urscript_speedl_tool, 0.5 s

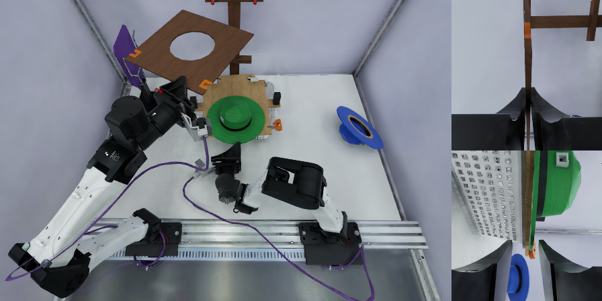R 12 727 397, 0 1 100, -4 -100 1, 32. L -122 422 423, 61 1 79, -1 100 -1, 5. Camera 842, -3 88 47, 100 4 0

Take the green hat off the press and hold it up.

speedl(in_tool([-0.003, 0.001, 0.037, 0.01, -0.02, 0.01]), a=5) # right
rq_move(160) # right
speedl(in_tool([0.000, 0.000, 0.000, 0.00, 0.00, 0.00]), a=5) # left
rq_move(255) # left
